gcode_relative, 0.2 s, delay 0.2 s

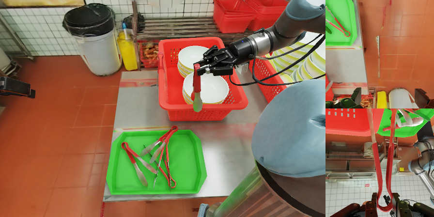R 501 -151 395, -18 94 -30, -98 -18 3, 29. L 374 363 424, 49 -1 -87, 0 100 -1, 88. Camera 77 -17 745, 60 -2 -80, -3 -100 0

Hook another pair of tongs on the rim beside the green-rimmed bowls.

T1 G91 G1 X-0.6 Y-35.2 Z-24.7 A-2.1 B0.1 C0.0 S0.0
